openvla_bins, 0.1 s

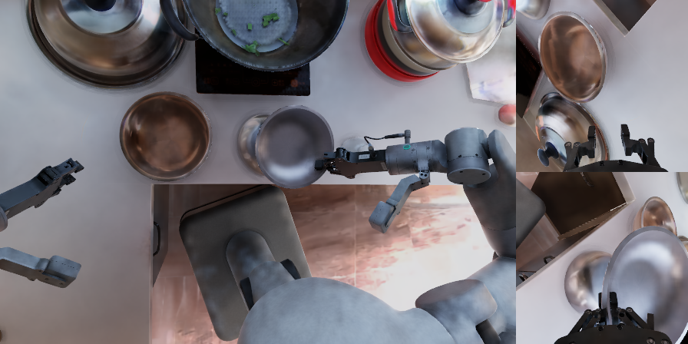R 137 -13 643, -83 7 55, -51 -47 -72, 5. L -341 4 537, 24 -40 88, -69 57 45, 31. Camera 766, 19 0 -98

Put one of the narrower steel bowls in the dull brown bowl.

128 133 129 137 133 114 0 128 128 128 128 128 128 115
